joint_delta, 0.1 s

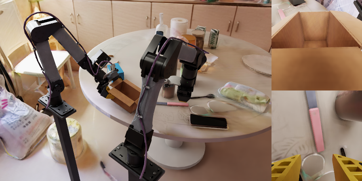R joints 3 110 82 -53 -9 -113, 391 -212 73, 15 17 -97, 87 44 21, 44. L joints -18 85 24 8 53 46, 220 51 63, 10 -88 -47, -99 -12 0, 72. Camera -427 -637 730, 61 54 -57, 66 -75 0

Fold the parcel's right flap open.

R500500500500500500499 L479647434895574343484
